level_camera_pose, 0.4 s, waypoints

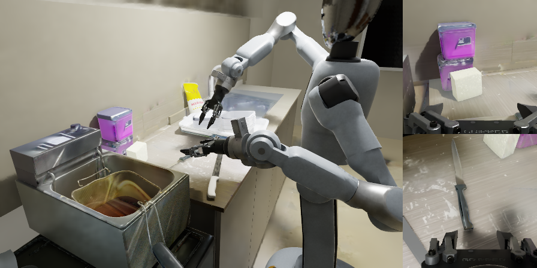R 12 419 1151, -45 83 -32, -66 -7 75, 55. L -39 392 857, -73 27 62, 65 3 76, 102. Camera 685, 0 37 93, 100 0 0
R503605538455583468434493575055 L490598464427527562565503576102

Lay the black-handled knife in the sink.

R496613528459584464425491565054
